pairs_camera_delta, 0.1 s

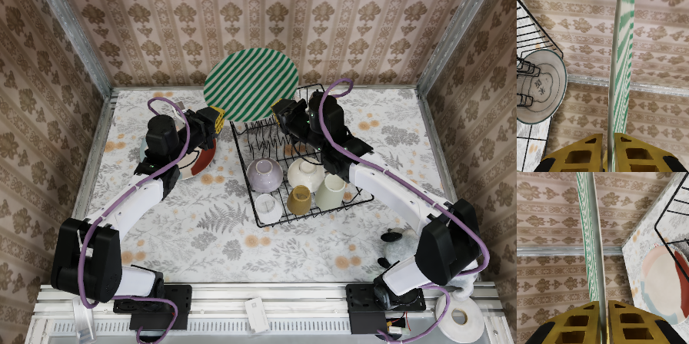R 42 -158 868, -60 -52 61, 27 59 76, 2. L -96 -147 889, 65 -61 45, -4 -61 -79, 2. Camera 992, 0 -49 -87

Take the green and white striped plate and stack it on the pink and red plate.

R: position x=+0 y=+1 z=+0 rotation rx=+0.3 ry=+0.4 rz=-0.4 grip=+37 | L: position x=-2 y=+1 z=+4 rotation rx=+0.9 ry=-1.7 rz=+0.3 grip=-2
